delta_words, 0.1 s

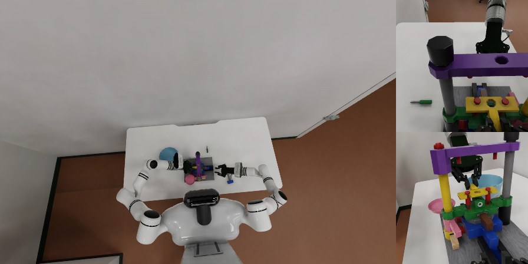R 126 1303 201, -87 48 10, 14 5 99, 24. L -51 1253 214, 72 69 6, 8 -1 -100, 13. Camera 1396, -1 93 36, 100 1 0

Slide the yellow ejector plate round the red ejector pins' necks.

R right 0 open 1 L right 1 open 14
